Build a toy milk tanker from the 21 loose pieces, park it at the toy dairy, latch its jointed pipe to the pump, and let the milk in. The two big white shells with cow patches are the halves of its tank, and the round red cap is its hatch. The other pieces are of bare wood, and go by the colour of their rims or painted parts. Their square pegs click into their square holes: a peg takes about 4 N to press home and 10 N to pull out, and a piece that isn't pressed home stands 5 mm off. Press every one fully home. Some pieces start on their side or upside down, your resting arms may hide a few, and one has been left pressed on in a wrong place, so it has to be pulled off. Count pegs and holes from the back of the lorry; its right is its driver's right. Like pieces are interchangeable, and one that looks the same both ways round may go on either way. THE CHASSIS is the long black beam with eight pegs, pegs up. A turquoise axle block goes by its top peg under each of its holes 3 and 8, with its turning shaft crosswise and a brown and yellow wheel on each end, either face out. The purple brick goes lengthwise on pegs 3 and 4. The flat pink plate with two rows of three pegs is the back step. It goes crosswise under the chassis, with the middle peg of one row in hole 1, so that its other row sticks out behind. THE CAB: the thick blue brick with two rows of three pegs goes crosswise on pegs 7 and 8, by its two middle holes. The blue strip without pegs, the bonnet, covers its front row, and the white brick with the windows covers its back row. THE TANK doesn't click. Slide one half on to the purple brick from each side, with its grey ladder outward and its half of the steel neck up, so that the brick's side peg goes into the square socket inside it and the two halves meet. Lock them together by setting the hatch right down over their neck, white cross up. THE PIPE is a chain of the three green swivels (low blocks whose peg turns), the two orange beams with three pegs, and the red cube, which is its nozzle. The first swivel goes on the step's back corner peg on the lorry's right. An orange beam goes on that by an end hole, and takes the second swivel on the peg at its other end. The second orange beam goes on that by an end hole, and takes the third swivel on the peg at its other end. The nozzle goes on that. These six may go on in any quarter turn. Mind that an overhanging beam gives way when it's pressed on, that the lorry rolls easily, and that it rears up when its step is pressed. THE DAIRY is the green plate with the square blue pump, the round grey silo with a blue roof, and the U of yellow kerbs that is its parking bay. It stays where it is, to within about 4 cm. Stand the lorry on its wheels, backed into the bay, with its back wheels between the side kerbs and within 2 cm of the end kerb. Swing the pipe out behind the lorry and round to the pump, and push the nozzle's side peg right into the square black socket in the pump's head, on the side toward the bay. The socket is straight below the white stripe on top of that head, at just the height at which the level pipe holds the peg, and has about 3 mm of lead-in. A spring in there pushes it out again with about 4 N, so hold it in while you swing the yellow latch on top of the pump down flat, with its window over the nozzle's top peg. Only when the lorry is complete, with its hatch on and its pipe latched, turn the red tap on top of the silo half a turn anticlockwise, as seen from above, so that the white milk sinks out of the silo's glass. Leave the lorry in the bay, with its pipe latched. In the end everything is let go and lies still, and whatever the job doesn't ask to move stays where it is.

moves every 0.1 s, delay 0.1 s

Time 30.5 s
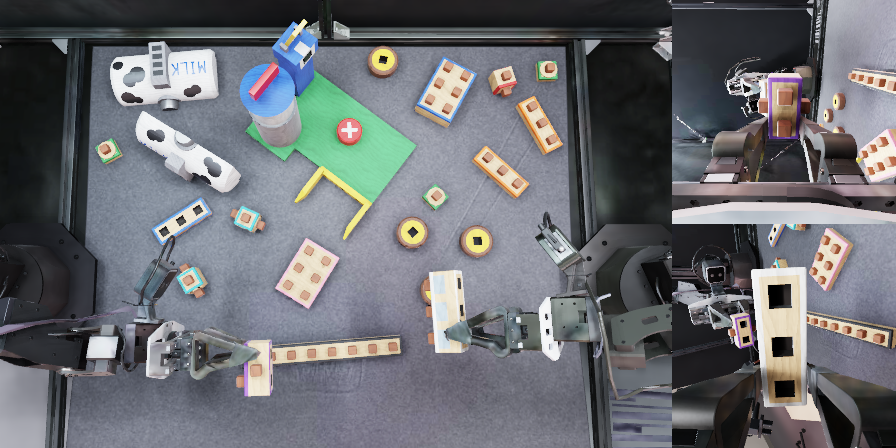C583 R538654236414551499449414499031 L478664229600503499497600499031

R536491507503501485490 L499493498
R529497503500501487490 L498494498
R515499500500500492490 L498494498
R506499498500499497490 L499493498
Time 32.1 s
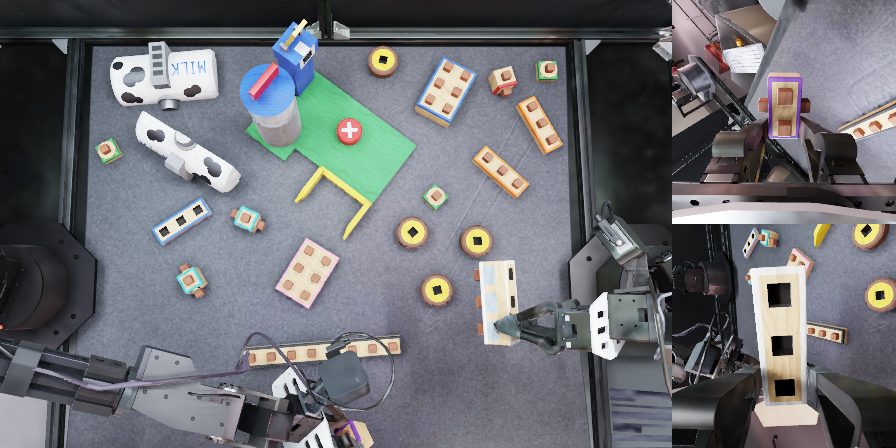C583 R549651239423564501436423498031 L511681199552580470462553576031

L508504544531529529490
L499503555530527530490
L493501557525521527490
L491498553520515523490
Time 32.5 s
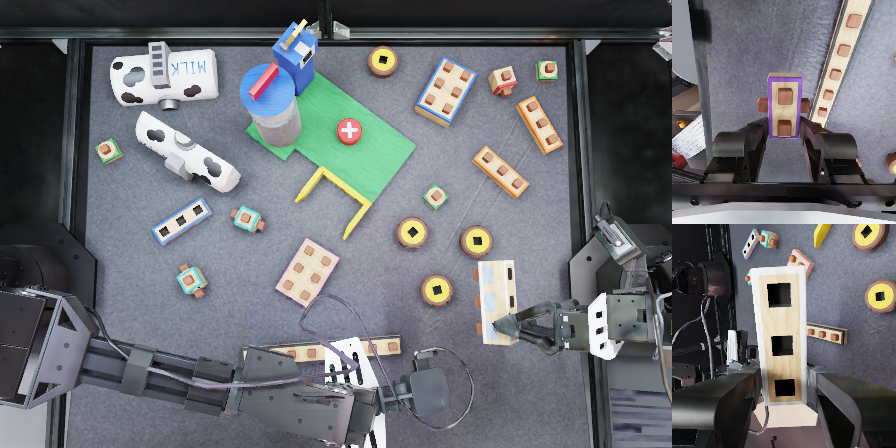C583 R549651239423564501436423498031 L510689215506599492483509598031

L495503531511508512490
L500510513504503503490
L505510504501500497490
L504511500500500496490
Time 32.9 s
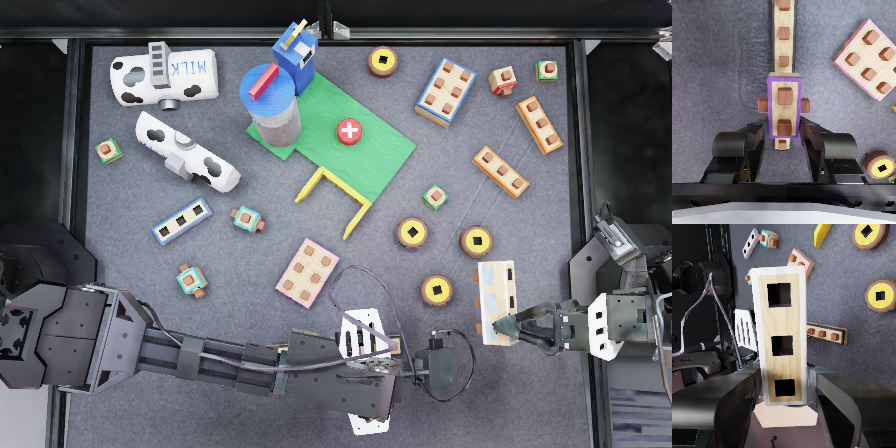C583 R549651239423564501436423498031 L507696223492600501489498599031

L504503499500500496490
L504495498500500497490
L503490499500500497490
L504487499500500496490
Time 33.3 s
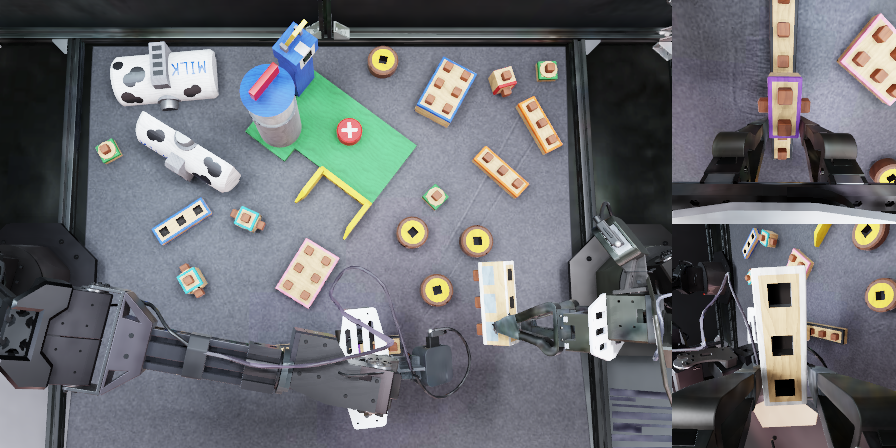C583 R549651239423564501436423498031 L507700224492600501489498599031

L504487498500500496490
L504486498500500496490
L504486498499500496490
L504487499500500496490
L503486499499500496490
L503487499499500496490
L504486497499500496490
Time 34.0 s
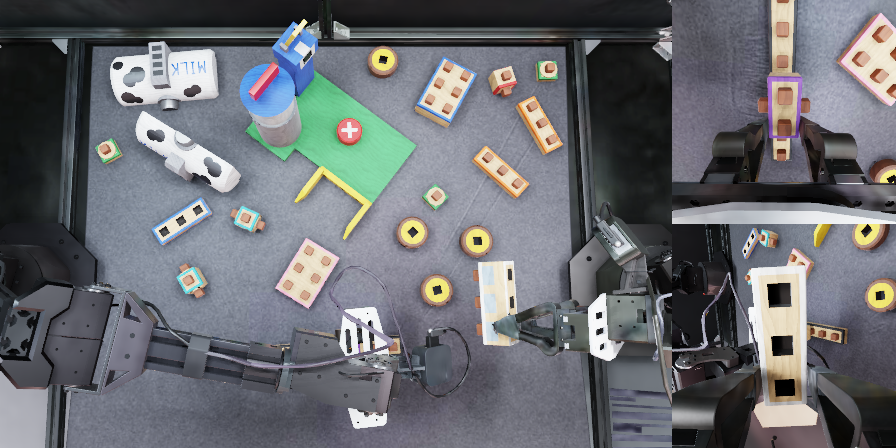C583 R549651239423564501436423498031 L507701224492600502490497599031

L504484498500500496490
L505485498499500496490
L505483498499500496490
L504484497499500496490
L505484497499500496490
L506484498499500495490
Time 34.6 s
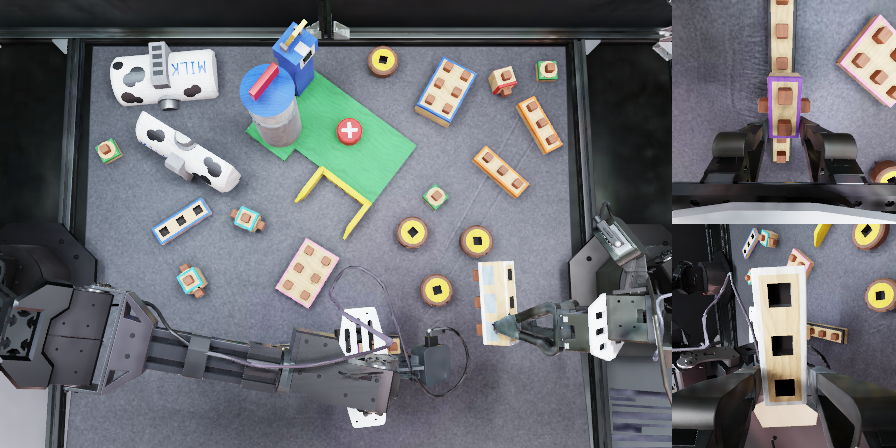C583 R549651239423564501436423498031 L507701224492600502490497599031

L506484498499500495490
L506483497499500495490
L506484499499499495490
L507484498499499496490
L509485498499500496490
L510487496499500496490
L511486498500500495490
L510485498499500495490
L508485498499500495490
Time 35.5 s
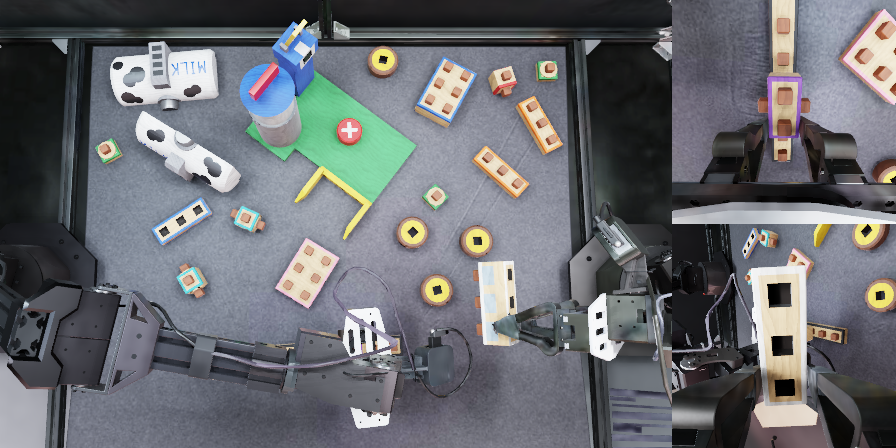C583 R549651239423564501436423498031 L508701224491600502490497599031

L507484498499500495490
L507483498499499495490
L506484498499500496490
L507482498499499495490
L507483497499499495490
L507484499500500496490
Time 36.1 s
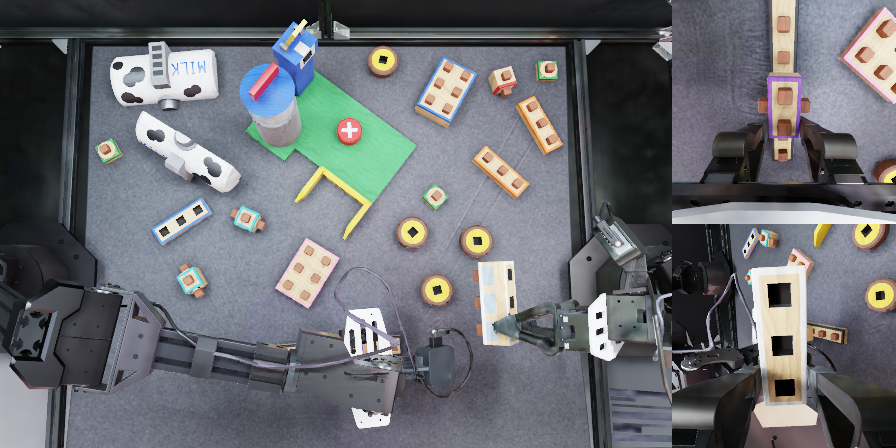C583 R549651239423564501436423498031 L508701223491600502490497599031

L507483498499500495490
L506485498499500496490
L507483498499500495490
L506483499499499495490
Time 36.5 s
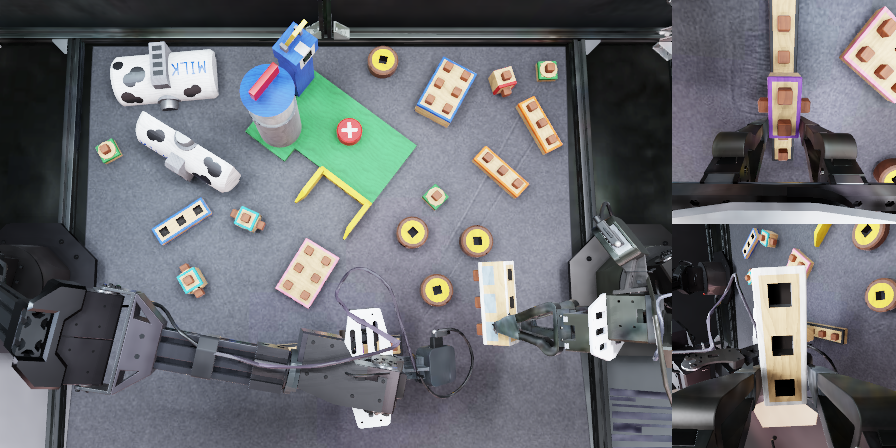C583 R549651239423564501436423498031 L509701223491600502490497599031

L506483498499500495490
L506483499499500495490
L506482499499499493490
L506481498498498490490
L506479499498498491490
L506476499499498492490
L505477498499499494490
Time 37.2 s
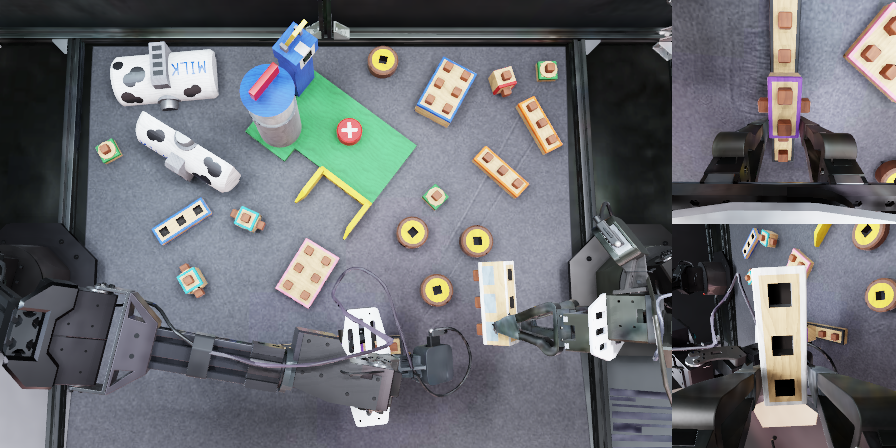C583 R549651239423564501436423498031 L509703223494600501489498599031

L506475499499499494490
L505476498499500494490
L506475499499499494490
L506475498499500494490
L506475499499499494490
L506476498499499494490
L506475498499499494490
L505475498499500494490
L506475498499499494490
L506475499499499494490
L506475498499499494490
L506476498499500494490
L506475499499499494490
L505476498499499494490
L506475499499499494490
L506475499499499494490
L506475498499500494490
L507475499499499494490
L506475498499499494490
L506475500499499494490
L506475498499499494490
L506475498499499494490
L507475498499499493490
L507475498499500493490
L506476499499499494490
L506475498499500494490
L505475499499499494490
L506475499499499494490
L506475498499499494490
L506476499499499494490
L507475499499499494490
L506476498499500494490
L506476499499499494490
L507475498499499494490
L500500500500500500490
hold
L501497501
L501496499
